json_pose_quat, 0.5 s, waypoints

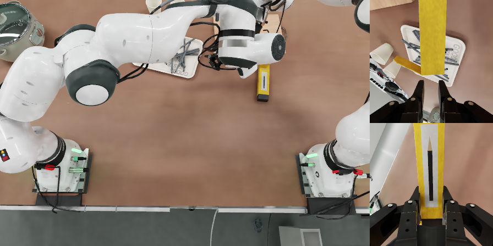R 387 -187 114, -82 30 -48, 57 44 -70, 30. L 379 -55 201, 48 47 -74, -88 24 -41, 22. Camera -222 21 1028, 35 2 -94, 2 -100 -1
{"right": {"position": [0.387, -0.187, 0.114], "rotation": [0.487, -0.510, -0.695, 0.144], "gripper": 0.030}, "left": {"position": [0.379, -0.055, 0.201], "rotation": [0.359, -0.614, 0.703, 0.023], "gripper": 0.022}}

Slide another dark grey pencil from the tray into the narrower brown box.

{"right": {"gripper": 0.000}, "left": {"position": [0.377, -0.035, 0.217], "rotation": [0.365, -0.612, 0.702, 0.021]}}
